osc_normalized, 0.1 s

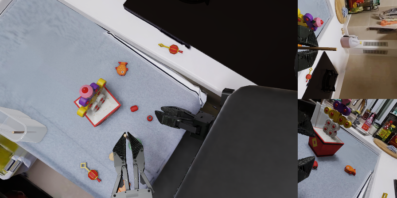R 228 -112 124, 93 18 -32, -16 -60 -79, 42. L 244 14 330, 65 -74 -17, -76 -66 0, 5. Camera 176 27 926, 12 -19 -97, -84 -55 0

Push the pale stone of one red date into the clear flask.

[0.029, -0.011, 0.023, 0.189, 0.071, -0.028, 0.12, 0.000, 0.000, 0.000, 0.000, 0.000, 0.000, 1.00]
